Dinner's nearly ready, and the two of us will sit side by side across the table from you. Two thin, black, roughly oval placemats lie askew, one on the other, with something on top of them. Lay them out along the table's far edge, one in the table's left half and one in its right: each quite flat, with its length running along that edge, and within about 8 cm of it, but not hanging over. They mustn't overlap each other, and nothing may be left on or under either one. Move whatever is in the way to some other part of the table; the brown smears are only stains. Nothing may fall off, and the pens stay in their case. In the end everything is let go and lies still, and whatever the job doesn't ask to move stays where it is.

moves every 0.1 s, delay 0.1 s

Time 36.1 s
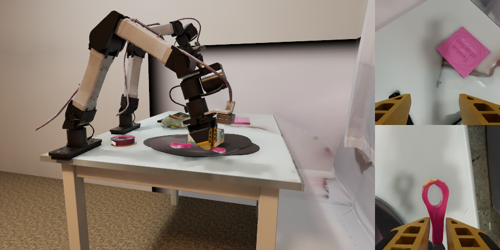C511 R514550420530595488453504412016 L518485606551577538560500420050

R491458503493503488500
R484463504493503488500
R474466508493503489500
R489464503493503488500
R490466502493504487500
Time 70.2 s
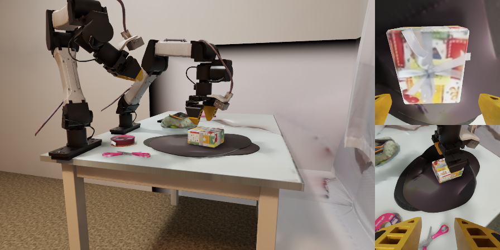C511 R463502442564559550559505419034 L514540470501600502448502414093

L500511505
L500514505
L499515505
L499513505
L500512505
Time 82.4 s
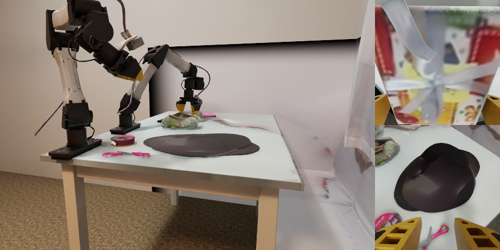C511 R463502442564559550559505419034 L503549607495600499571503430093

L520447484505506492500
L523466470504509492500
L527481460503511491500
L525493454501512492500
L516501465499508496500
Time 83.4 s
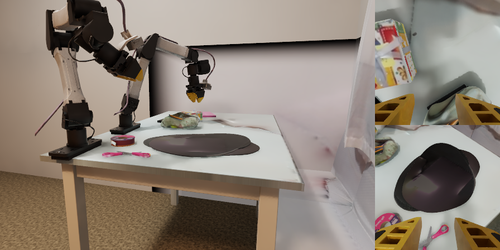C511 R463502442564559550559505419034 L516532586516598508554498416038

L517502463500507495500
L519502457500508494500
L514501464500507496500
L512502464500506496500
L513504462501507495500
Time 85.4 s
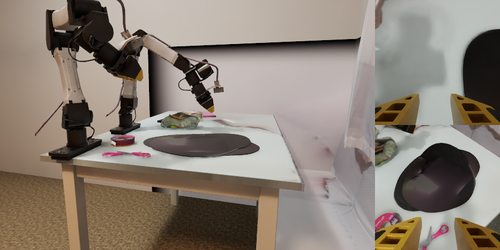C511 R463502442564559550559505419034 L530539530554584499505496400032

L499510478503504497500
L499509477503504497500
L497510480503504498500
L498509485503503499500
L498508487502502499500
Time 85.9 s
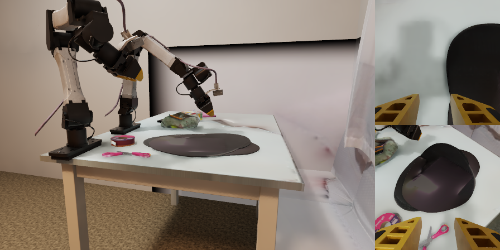C511 R463502442564559550559505419034 L530542522559581497497498400032

L499507488502502499500
L498508488502502500500
L498508488502502500500
L499509488502502500500
L499509491
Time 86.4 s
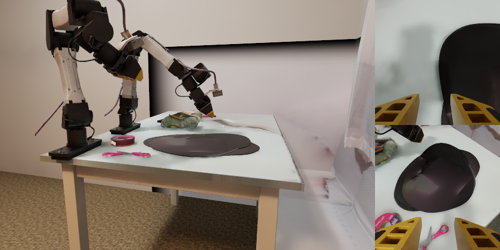C511 R463502442564559550559505419034 L530542518561579496494499400032

L498509494
L498509496502500502500
L498509495
L499509495
L499509495
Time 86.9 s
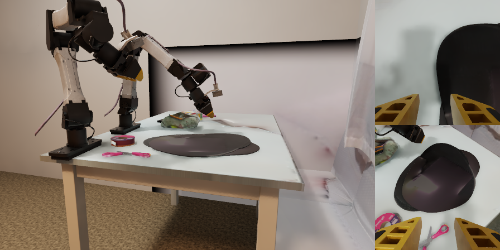C511 R463502442564559550559505419034 L530542517562578495493500400032

L499509497
L499508499
L499506500
L500503500
hold
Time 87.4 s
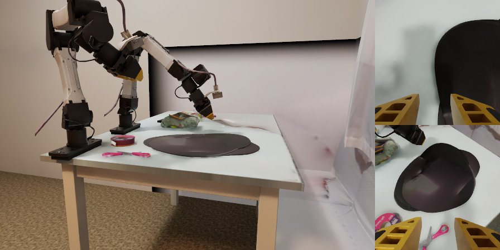C511 R463502442564559550559505419034 L530544516561579496493501400032

hold
hold
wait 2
L509512498
L518522497
L521529497
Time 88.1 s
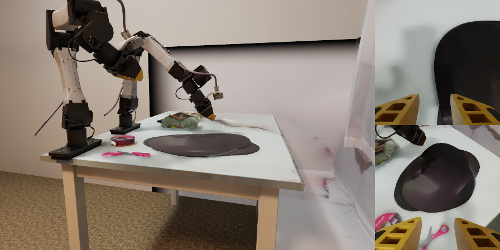C511 R463502442564559550559505419034 L531547516561579496493501400032

L517517499
L519506498
L523499497499501496500
L522501496499501496500
L518503498499501497500
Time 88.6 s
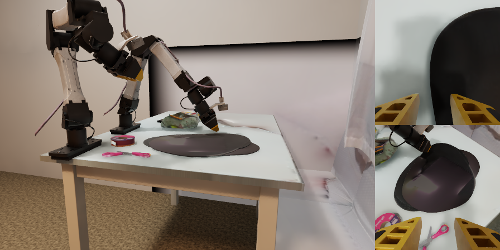C511 R463502442564559550559505419034 L535557514559581497493502400032

L517501499
L515496499
L514495500
L513497500
L514500500
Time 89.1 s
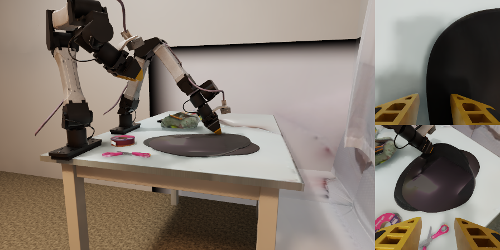C511 R463502442564559550559505419034 L538560514560580497493501400032

L514502501
L511503502
L508503503
L505503504
L504503504500501501495
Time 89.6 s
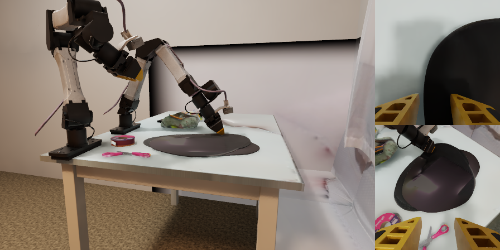C511 R463502442564559550559505419034 L541560513562579496493501400032

L504503504500501501495
L504503504501501501495
L503503504501501501495
L501503503501501501495
L499503503501500501495
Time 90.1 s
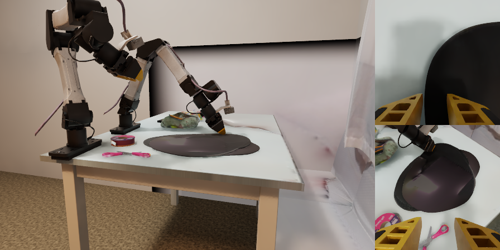C511 R463502442564559550559505419034 L543560513562578495492500400023

L499503502501500501495
L498503502501500501495
L498502502501500501495
L498502501500500501495
L498502500500500501495
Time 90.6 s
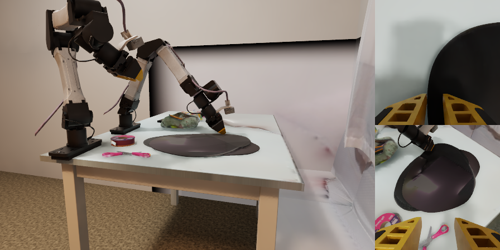C511 R463502442564559550559505419034 L543560514562579496492501400015

L498502499500500501495
L498501498500500501495
L498501498500500501495
L498501498500500501495
L499501498500500500495
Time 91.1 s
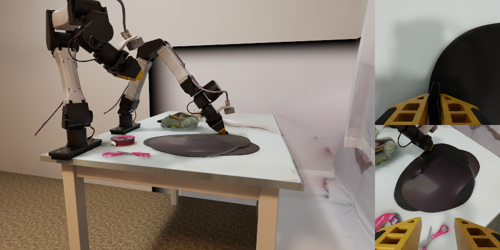C511 R463502442564559550559505419034 L543560514562579496493501400010

L499500498499500500507
L499501499
hold
hold
hold
L502496507500498500490
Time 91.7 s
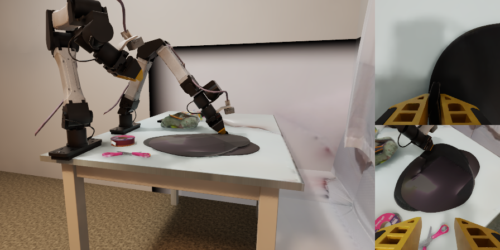C511 R463502442564559550559505419034 L543560514561579496493501400010

L506490515500496500490
L513489526500492500491
L520490538499488498491
L520491537500488497491
L521490538500487497491
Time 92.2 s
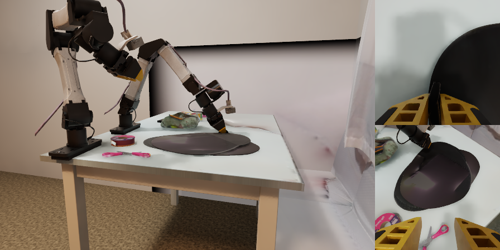C511 R463502442564559550559505419034 L544561521559581500499501400009

L522489539500486496491
L521489538500486496491
L521489542501485496491
L522489545501484496491
L520489541501486495491
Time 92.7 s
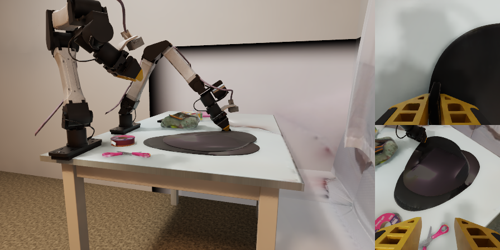C511 R463502442564559550559505419034 L550561533557582508512501401009

L519489545502485495491
L519489546502485496491
L518488542502486496491
L517489545502485496491
L517488548502484496491
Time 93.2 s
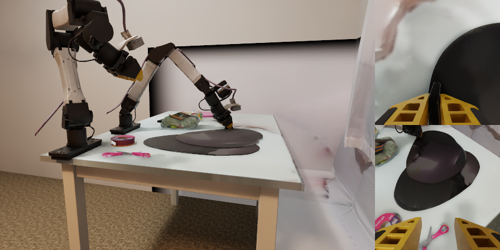C511 R463502442564559550559505419034 L555561547555582516527501404009

L516488543502486496491
L514489547502485495491
L514489548502485495491
L513488544502487496491
L512488547502486496491
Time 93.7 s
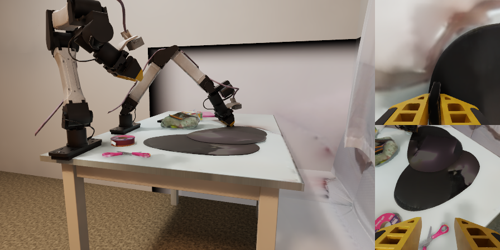C511 R463502442564559550559505419034 L560561562552581525541501409009

L511489549502486496491
L511488545502487496491
L509489548503487496491
L509488550503487496491
L508488545502488496491
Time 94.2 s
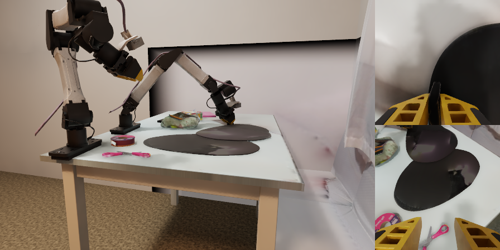C511 R463502442564559550559505419034 L562561576548582531553501415009

L506489548502487496491
L506488550502487495491
L506489545503489495491
L504489548503489496491
L503489550502489496491
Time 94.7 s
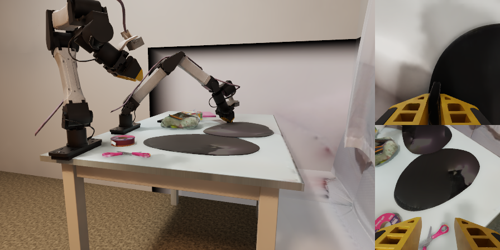C511 R463502442564559550559505419034 L564561592545581537563501422009

L503489545502490496491
L501489548502490496491
L500489549502490496491
L501489544502491495491
L499489546501491495491
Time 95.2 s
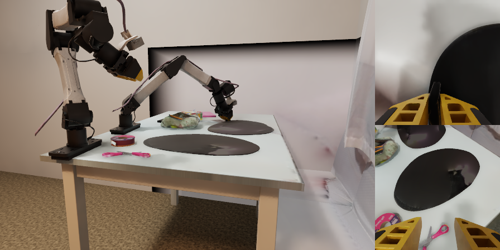C511 R463502442564559550559505419034 L564561607541581541570500429009

L499489546501492495491
L500489541501493495491
L500489538501494495491
L500489533501495496491
L501489529501496495491
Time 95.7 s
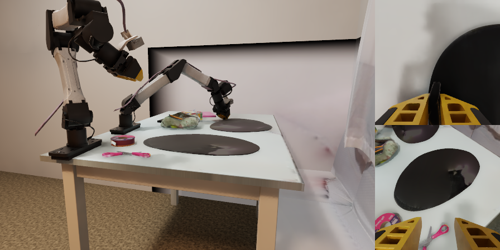C511 R463502442564559550559505419034 L563561621538581544576499435009

L501489525501497495491
L501489522501497496491
L501489520501497496491
L502489519502498496491
L501489519502498496491
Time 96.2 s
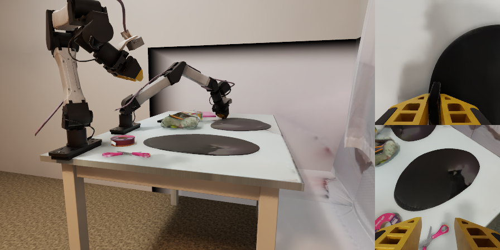C511 R463502442564559550559505419034 L562561627538581545578498438009

L501489519501498496491
L500489520501498496491
L501489517502498496491
L501489514502498497491
L502490511502499497491
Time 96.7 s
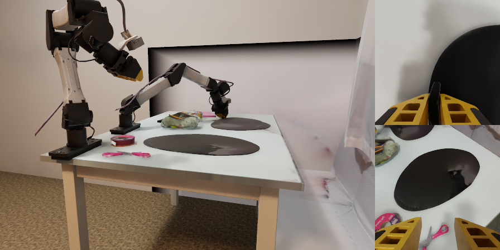C511 R463502442564559550559505419034 L562561630538581545579497439009

L503489510502499497491
L502490510502499497491
L502490510502499496491
L502490509502499497491
L502490507502499497491
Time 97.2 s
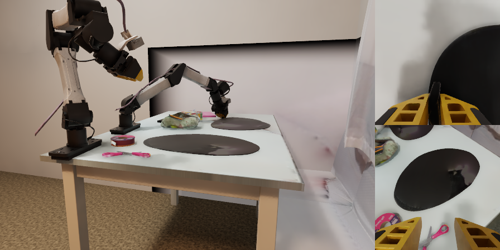C511 R463502442564559550559505419034 L561561631538581545580497439009

L504491504502500497491
L505491501502500498491
L504492500
L503493500
L502496499
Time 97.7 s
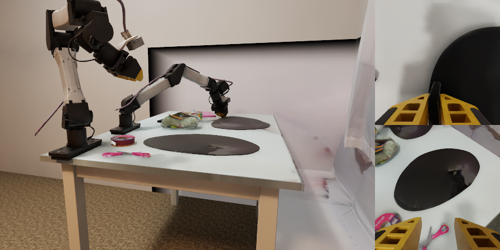C511 R463502442564559550559505419034 L562559633539580546580496440009

L501498499
L500498499
L500498499
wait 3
L500500507
L500500513500499499491
L502502516
L498508513
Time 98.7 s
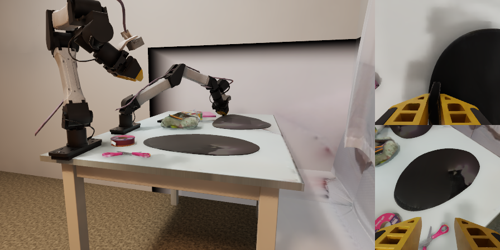C511 R463502442564559550559505419034 L563556635540578547580495440009

L496511513498499501491
L497510511
L499509511
L499508512499499500491
L498509512
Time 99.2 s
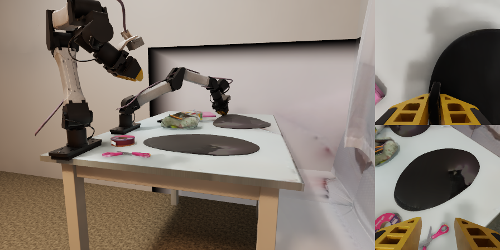C511 R463502442564559550559505419034 L564557639539579548581495442009

L498509511
L497509509
L497509506
L497508504498500500521
L497508503498500500521
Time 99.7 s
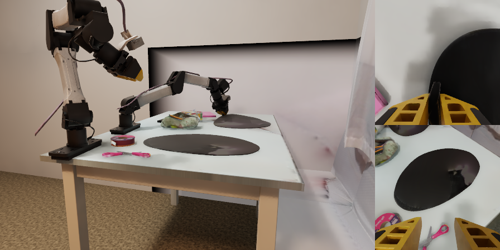C511 R463502442564559550559505419034 L564557641539578549582495442011

L497509503498500500516
L497510503
L497509502
L499508500
L500505499
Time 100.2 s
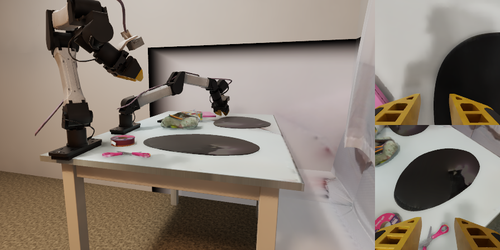C511 R463502442564559550559505419034 L563558643538579548582495443029

L501502498
L501501498
hold
R509501494501501508500 L502486500501500498500
R518503488502503516500 L503472501503500496500
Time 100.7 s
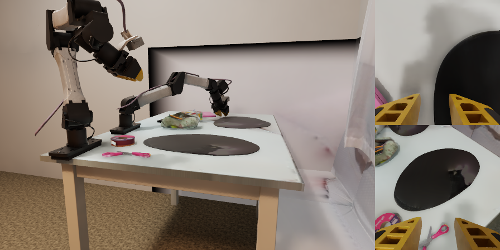C511 R463502442564559550559505419034 L563559642539579548582494443029

R522504485503504520500 L503457500504500494500
R520506485503506522500 L502444499506500492500
R516505487502506520500 L502433499507500491500
R520507487500506519500 L497425492508505490500
R524509486499507519500 L491427485508510491500
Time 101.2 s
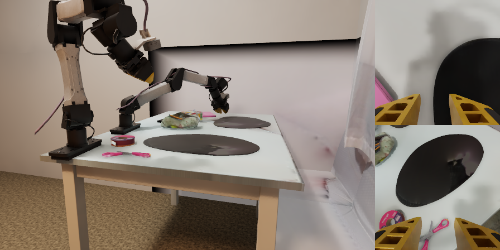C511 R471503437551570551554521418034 L563552642542576550581493443029

R525510487498507519500 L486437480506513494500
R524511488498508519500 L482444477506515495500
R524512489497508519500 L479450475506516495500
R524513490497508519500 L475454472506518496500
R516510492497506514500 L483460479505514496500
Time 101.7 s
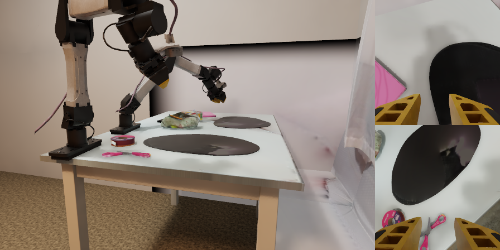C511 R482506433537580548543531415034 L557536635555570546571490430029

R518512493496507513500 L484459478506514495500
R522513494494508513500 L482459475506515495500
R528516495493508515500 L476457470506517495500
R519514495495507513500 L483459479506513495500
R519515495494508513500 L483457478506514494500
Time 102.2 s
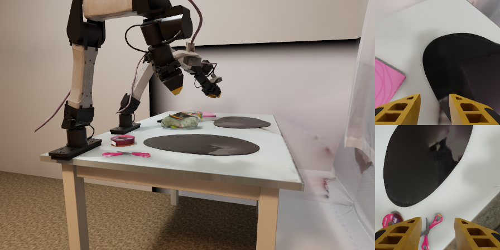C511 R491511431526587542532533412034 L549527626564566538558491419029

R522516497493509513500 L481460474506516495500
R529520499491509514500 L476460470506518495500
R520517499493508511500 L483463477506514495500
R520520498492509511500 L482463475506514495500
R524520499490510510500 L479466471506516496500
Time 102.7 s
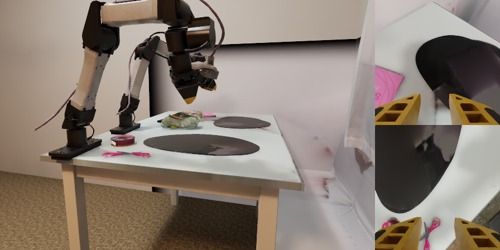C511 R500517432516592535521532407034 L543516619573561530543493410029

R530525503489510512500 L474464467506518496500
R521521503491508510500 L480467475505514495500
R520522502490509509500 L481466473505514495500
R522522503488510508500 L478469470505516496500
R526525506487511508500 L475469467505517496500
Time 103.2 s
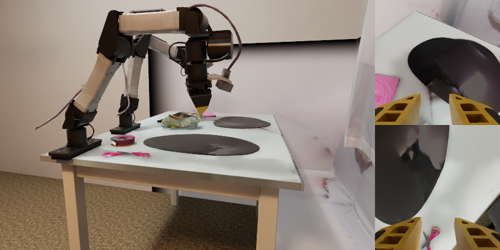C511 R510525434509596525509524403034 L536507610579558519527495404029

R519524505489509508500 L480470474506514495500
R515521503489509507500 L488477481504510495500
R513517501490508505500 L492488487502506497500
R514515502490507503500 L493495490501504499500
R511515503491506504500 L493495492
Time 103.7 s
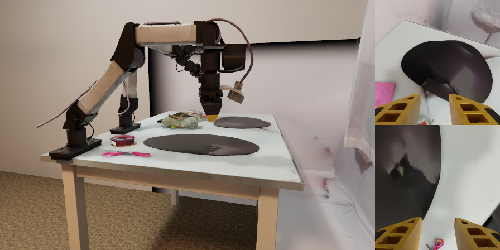C511 R518533438503599514499515401034 L531500605583554511515498401029

R510514502492505503500 L494493493
R508512500493504503500 L494493493
R507511500493504503500 L495493495
R507510500493503502500 L496494496
R507511501494503502500 L498498498
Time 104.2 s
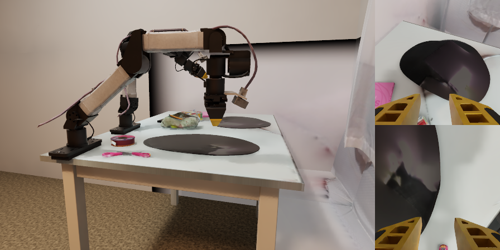C511 R521536440501600509494509401034 L530499603584553510513499401029

R507510501494502503500
R505509500495502502500
R504508499495501501500
R501506499496501502500
R501506499496500502500
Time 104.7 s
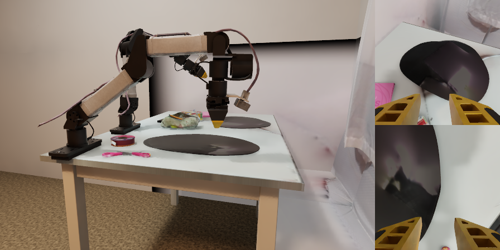C511 R523538440499600507492507401034 L530498603584553510513499401029

R501505499496500501500
R501505499496500501500
R499505499497500502500
R499505499
R500504499
